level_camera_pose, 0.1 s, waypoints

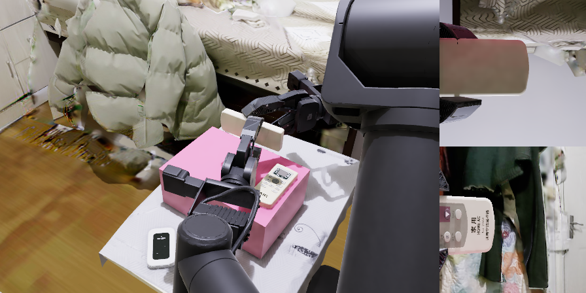R 56 493 663, -93 0 -37, 0 100 1, 51. L 74 489 631, 31 -1 95, -1 -100 -1, 73. Camera 721, 0 64 77, 100 0 0
R514623416407500463500600501051 L519622408531499595499400499073

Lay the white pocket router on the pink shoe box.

R516623416407499463499600500029 L514625400534506594507400504079
